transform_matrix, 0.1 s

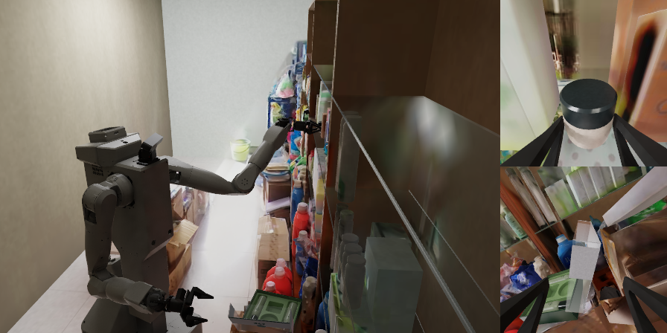R 599 -272 514, 95 30 2, 28 -85 -44, 89. L 635 835 981, 92 39 -8, 39 -92 1, 57. Base. Head 23 28. Camera 1304 -1215 1518, -45 82 -34, 88 48 0
right matrix: 0.113 0.282 0.953 0.599 -0.424 -0.854 0.302 -0.272 0.899 -0.438 0.023 0.514; gripper: 0.089
left matrix: 0.068 0.390 0.918 0.635 0.035 -0.921 0.388 0.835 0.997 0.006 -0.076 0.981; gripper: 0.057
base: 0.000 0.000 0.000
head: 0.409 0.487

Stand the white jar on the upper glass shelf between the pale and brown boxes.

right matrix: 0.114 0.281 0.953 0.599 -0.424 -0.854 0.303 -0.272 0.899 -0.438 0.022 0.513; gripper: 0.090
left matrix: 0.081 0.384 0.920 0.639 0.023 -0.923 0.383 0.837 0.996 -0.010 -0.084 0.975; gripper: 0.050
